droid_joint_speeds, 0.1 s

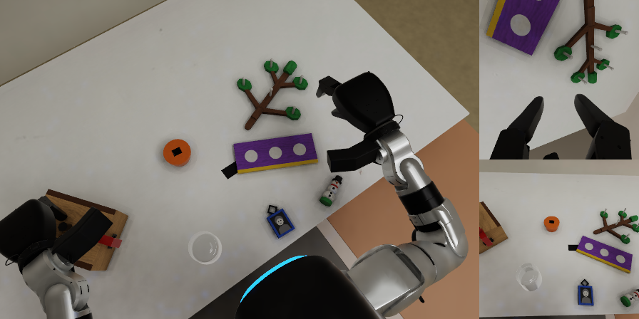R joints 9 -54 -27 -17 -33 1 10, 306 -331 124, 45 -17 -88, 89 15 43, 41, tips -4 74 146, 0 131 144, -47 55 75. L joints -48 68 -30 8 17 26 -25, 382 279 99, 0 -1 -100, 100 -7 0, 29, tips 12 84 134, 13 131 133, 55 59 66. Camera 116 21 765, 28 -17 -95, -54 -84 -1

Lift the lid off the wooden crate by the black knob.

[0.00, 0.00, 0.00, 0.00, 0.00, 0.00, 0.00, 0.59, 0.000, 0.000, 0.000, 0.000, 0.000, 0.000, 0.000, 0.000, 0.000, 0.01, 0.01, 0.01, -0.03, -0.01, 0.02, -0.01, 0.72, 0.000, 0.000, 0.000, 0.000, 0.000, 0.000, 0.000, 0.000, 0.000]
